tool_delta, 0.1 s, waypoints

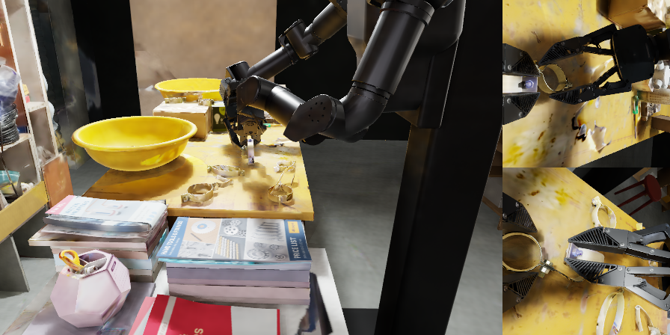R -8 427 1275, 33 73 -60, -94 17 -31, 51. L 2 392 1219, 1 64 77, 100 -4 2, 20. Camera 459, 0 37 93, 100 -1 0

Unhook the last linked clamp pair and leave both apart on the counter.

R503516488499501501458 L506505499502500505480
